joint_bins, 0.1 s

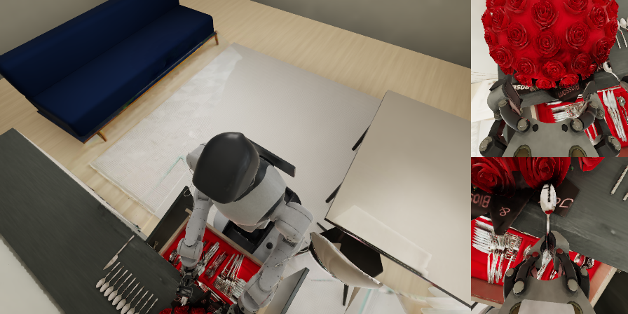R joints -71 -92 59 -102 -90 6 79, 435 2 124, 49 25 -83, 45 -89 0, 5. L joints 89 -84 -94 -127 78 -8 -63, 459 247 238, 81 -12 -57, -15 -99 -2, 121. Camera 332 214 1398, -41 -33 -85, -62 79 0

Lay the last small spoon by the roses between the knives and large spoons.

130 129 127 130 130 130 128 0 128 128 128 128 128 128 128 255
